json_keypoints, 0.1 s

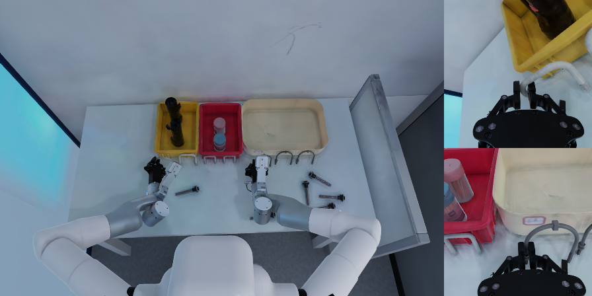R 522 -141 58, 90 2 -44, 3 -100 0, 5. L 516 256 81, 93 14 -34, -15 -71 -69, 11. Camera 10 -15 1262, 43 1 -90, 1 -100 0
{"right": {"points": [413.8, -143.9, 110.2, 521.4, -128.4, 57.8, 522.1, -153.6, 57.7]}, "left": {"points": [404.4, 239.7, 121.5, 513.7, 245.4, 70.0, 518.2, 267.2, 91.1]}}

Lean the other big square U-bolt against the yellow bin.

{"right": {"points": [426.7, -144.1, 96.7, 534.4, -131.7, 44.2, 534.8, -151.6, 44.2]}, "left": {"points": [417.5, 239.2, 108.1, 527.5, 249.0, 60.2, 530.5, 263.2, 74.0]}}
